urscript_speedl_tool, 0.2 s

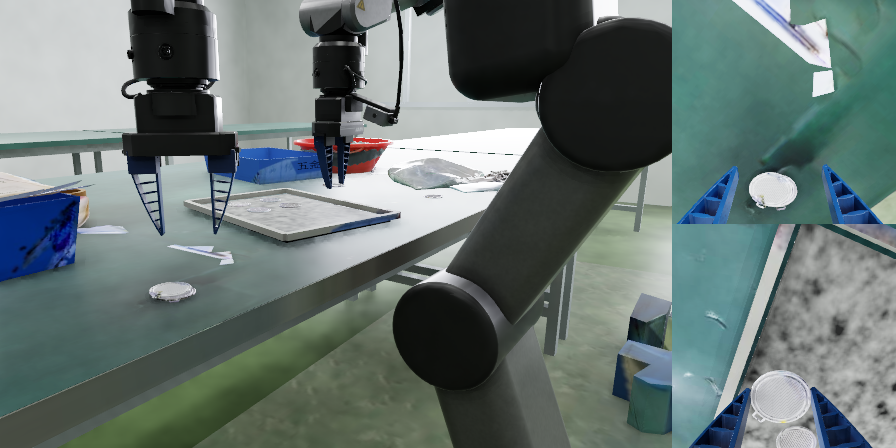R -3 129 903, 0 100 1, -47 1 -88, 41. L -167 130 559, 0 100 0, 100 0 10, 55. Camera 191, 0 23 97, 100 0 0

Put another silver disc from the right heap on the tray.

speedl(in_tool([-0.059, 0.103, 0.033, -0.01, 0.02, -1.13]), a=5) # right
rq_move(167) # right
speedl(in_tool([-0.152, -0.035, 0.025, -0.01, 0.02, -1.09]), a=5) # left
rq_move(114) # left
